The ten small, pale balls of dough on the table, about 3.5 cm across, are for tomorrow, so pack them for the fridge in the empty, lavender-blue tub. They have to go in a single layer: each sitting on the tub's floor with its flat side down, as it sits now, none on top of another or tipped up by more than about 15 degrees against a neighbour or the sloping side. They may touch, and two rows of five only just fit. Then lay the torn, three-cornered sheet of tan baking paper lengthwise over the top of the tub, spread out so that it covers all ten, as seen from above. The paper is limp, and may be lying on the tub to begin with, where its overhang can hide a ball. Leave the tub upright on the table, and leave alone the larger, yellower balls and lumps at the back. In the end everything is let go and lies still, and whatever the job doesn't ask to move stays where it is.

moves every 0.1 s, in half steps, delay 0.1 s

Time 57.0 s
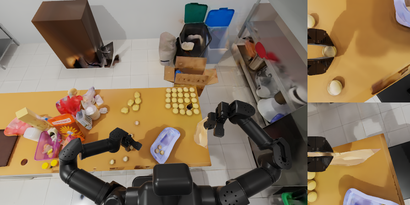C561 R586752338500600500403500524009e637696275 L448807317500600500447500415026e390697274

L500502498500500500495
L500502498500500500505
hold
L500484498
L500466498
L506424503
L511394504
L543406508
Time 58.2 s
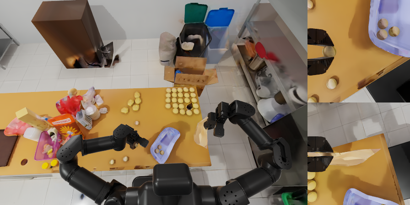C561 R586752338500600500403500524009e637696275 L464786316500600500448500415026e396690281

L642498491
L644498496500504500500
L646498496
L636498494
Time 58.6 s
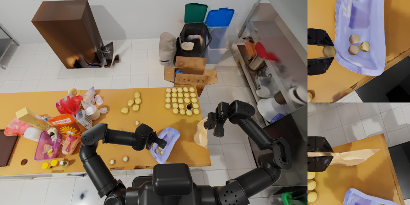C561 R586752338500600500403500524009e637696275 L492786315499600500447500416026e418692300

L625498496
L588498497
L558498497498502498500
L525500499
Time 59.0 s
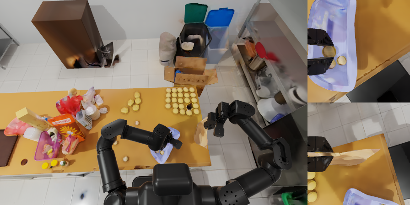C561 R586752338500600500403500524009e637696275 L513786315500600500446500416026e438696308

L509500498
hold
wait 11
L500514500
L500530500
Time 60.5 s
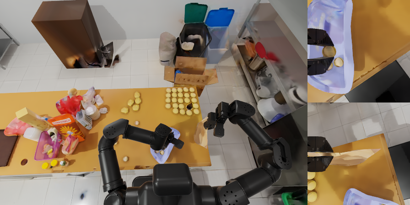C561 R586752338500600500403500524009e637696275 L515786314500600500445500416026e440697308

L498552502500498500500
L496566501
L496566499500498502500
L496560499
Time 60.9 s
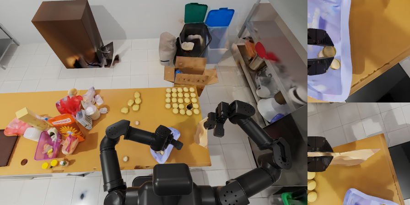C561 R586752338500600500403500524009e637696275 L515796315500600500446500416026e440702308

L498544500
L498532500
L500518502
L498512502e496518497
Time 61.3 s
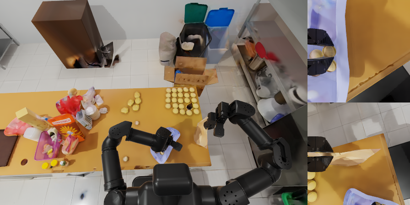C561 R586752338500600500403500524009e637696275 L515804314500600499446499416026e442707308

L494506497e491516496
L489502486
L486496479
L483494474
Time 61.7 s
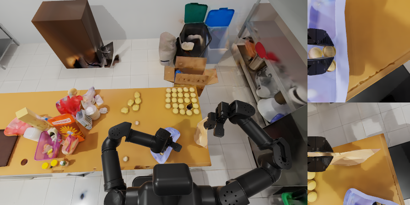C561 R586752338500600500403500524009e637696275 L514805313500600500446500416026e440709308

L484494477
L485496481
L492498490500498500514
L497500495500498500512
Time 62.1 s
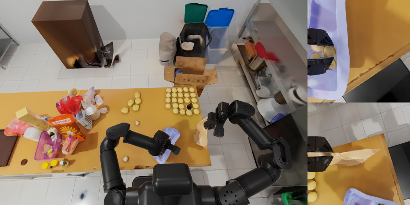C561 R586752338500600500403500524009e637696275 L512803309500600500446500416027e438709307

L498500500500500500510
hold
hold
hold
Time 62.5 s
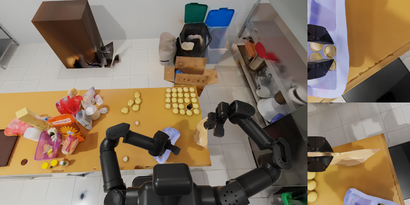C561 R586752338500600500403500524009e637696275 L511803308500600499446499416037e438709307

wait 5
L500480500
L500462502
L488430520502500498516
L472410537502500498516
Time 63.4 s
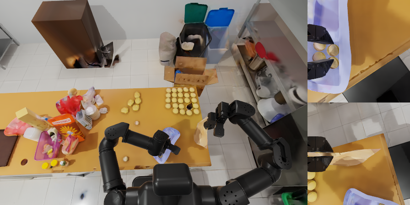C561 R586752338500600500403500524009e637696275 L510798308499600499446499416039e436706307

L447432571502498498512
L425464593502498498505
L403490609
L400496613
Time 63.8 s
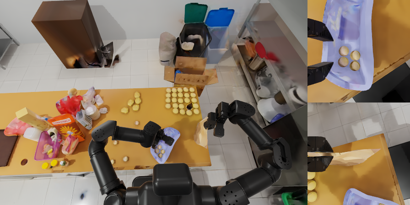C561 R586752338500600500403500524009e637696275 L499787322501600500446500416052e424696303

L398500615
L398500615
L398500615
L398500615
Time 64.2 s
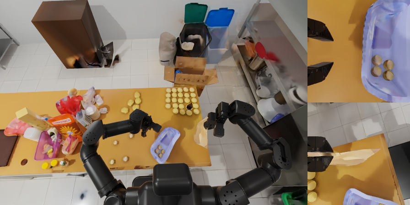C561 R586752338500600500403500524009e637696275 L479787344500600500446500416053e415694299

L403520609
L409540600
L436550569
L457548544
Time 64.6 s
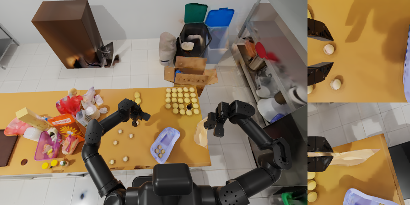C561 R586752338500600500403500524009e637696275 L461791365500600500446501416053e416698300

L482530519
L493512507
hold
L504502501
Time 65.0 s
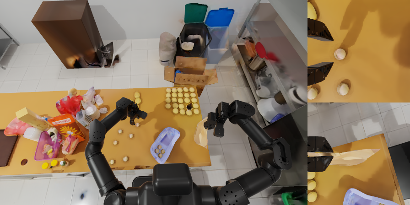C561 R586752338500600500403500524009e637696275 L457796368500600500447500415053e419702301

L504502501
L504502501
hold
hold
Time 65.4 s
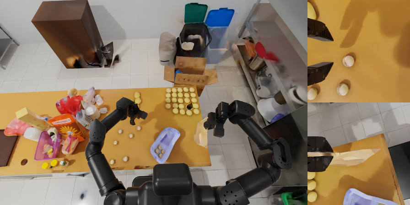C561 R586752338500600500403500524009e637696275 L457796369500600500447500415053e419702301

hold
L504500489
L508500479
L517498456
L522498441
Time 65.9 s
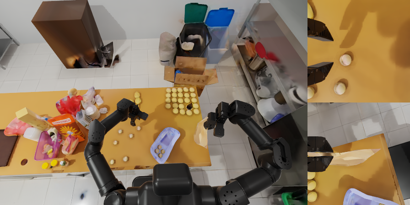C561 R586752338500600500403500524009e637696275 L459796366500600500447500415053e417701300

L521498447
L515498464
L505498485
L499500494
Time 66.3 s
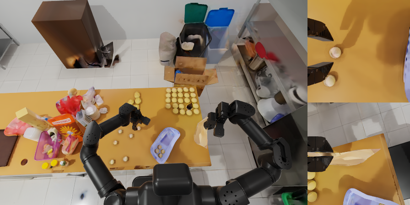C561 R586752338500600500403500524009e637696275 L463796357500600500447500415053e413700298

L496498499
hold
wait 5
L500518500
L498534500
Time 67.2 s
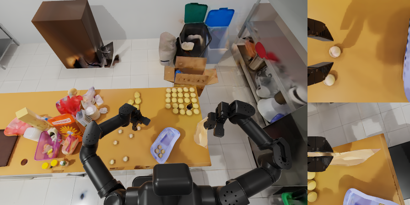C561 R586752338500600500403500524009e637696275 L462796357500600500447500415053e413700297

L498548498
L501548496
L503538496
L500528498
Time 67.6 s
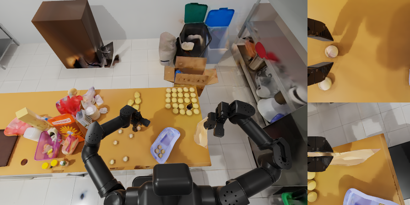C561 R586752338500600500403500524009e637696275 L462804357500600500447500415053e414703298

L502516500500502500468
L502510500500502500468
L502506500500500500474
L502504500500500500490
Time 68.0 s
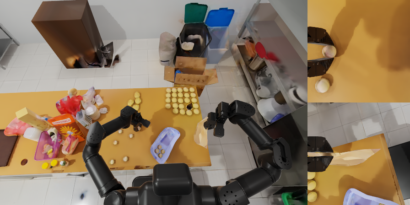C561 R586752338500600500403500524009e637696275 L462806357500600500447500415029e414704298

L502504498500500500495
L502504498500500500495
L502504500500500500495
L502504500500500500505
L502504498
L502504498
L502486498
L502470498
L502428500
